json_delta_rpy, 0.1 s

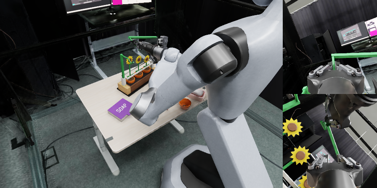R 607 -13 270, 91 15 38, -21 -63 74, 27. L 626 90 334, 98 22 -2, 20 -93 -32, 8. Camera -252 611 825, 62 -41 -67, -56 -83 -1

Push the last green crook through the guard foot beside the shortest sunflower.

{"right": {"position": {"x": 1.0, "y": -1.4, "z": 0.2}, "rotation": {"roll": -1.3, "pitch": -0.8, "yaw": -0.3}, "grip": 0.31}, "left": {"position": {"x": -1.9, "y": -2.3, "z": -3.5}, "rotation": {"roll": 0.1, "pitch": 0.2, "yaw": 0.0}, "grip": 0.00}}
